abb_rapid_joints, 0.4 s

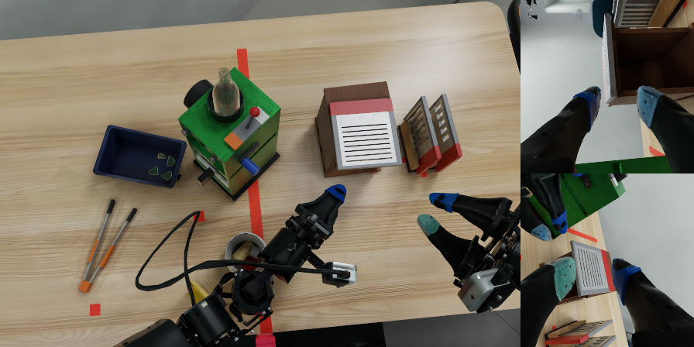R joints -45 67 10 90 -10 -4 55, 238 -226 238, 64 74 -20, 52 -22 83, 29. L joints -16 -6 69 61 69 23 12, 291 -133 136, 68 -73 -9, -6 6 -100, 31. Camera 149 0 813, 26 -3 -96, -10 -99 0
T_ROB_R: MoveAbsJ [-44.6,66.8,9.8,89.7,-9.6,-4.2,54.5], vmax, fine, tool0;
T_ROB_R: g_MoveTo 29.4;
T_ROB_L: MoveAbsJ [-16.3,-5.5,69.1,60.8,69.4,22.7,11.7], vmax, fine, tool0;
T_ROB_L: g_MoveTo 31.3;

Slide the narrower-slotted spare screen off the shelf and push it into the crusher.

T_ROB_R: MoveAbsJ [-45.5,66.7,11.1,87.1,-14.1,-10.4,59.8], vmax, fine, tool0;
T_ROB_R: g_MoveTo 30.0;
T_ROB_L: MoveAbsJ [-16.4,-5.6,69.2,60.8,69.3,22.7,11.8], vmax, fine, tool0;
